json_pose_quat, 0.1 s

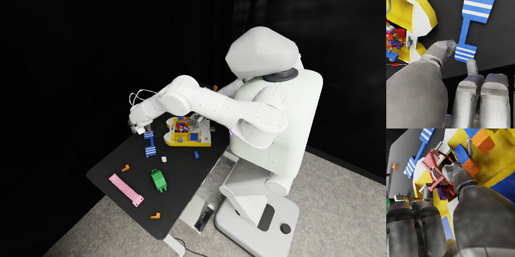R 461 0 83, 83 50 -25, 51 -86 -3, 30, tips -46 -77 197, -45 -117 199, -24 -79 96, -4 -83 91, 16 -88 80. L 586 230 152, -19 -3 -98, 97 13 -19, 30, tips -45 75 197, -44 114 197, -25 76 100, -5 79 94, 14 83 85. Camera -22 656 935, 36 -57 -74, -84 -54 0
{"right": {"position": [0.461, 0.000, 0.083], "rotation": [0.176, -0.765, -0.200, -0.587], "gripper": 0.030, "thumb": [-0.046, -0.077, 0.197], "index": [-0.045, -0.117, 0.199], "middle": [-0.024, -0.079, 0.096], "ring": [-0.004, -0.083, 0.091], "little": [0.016, -0.088, 0.080]}, "left": {"position": [0.586, 0.230, 0.152], "rotation": [0.059, -0.656, -0.749, 0.075], "gripper": 0.030, "thumb": [-0.045, 0.075, 0.197], "index": [-0.044, 0.114, 0.197], "middle": [-0.025, 0.076, 0.100], "ring": [-0.005, 0.079, 0.094], "little": [0.014, 0.083, 0.085]}}

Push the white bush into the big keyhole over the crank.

{"right": {"gripper": 0.015, "thumb": [-0.046, -0.076, 0.197]}, "left": {"position": [0.579, 0.234, 0.153], "rotation": [0.070, -0.679, -0.728, 0.061], "gripper": 0.031}}
